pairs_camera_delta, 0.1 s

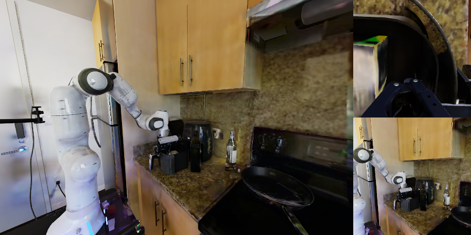R -103 293 900, 1 99 13, -86 7 -50, 48. Camera 528, -2 -99 -15

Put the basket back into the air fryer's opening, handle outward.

position x=-4 y=+2 z=+1 rotation rx=+0.9 ry=-0.1 rz=-0.6 grip=+1
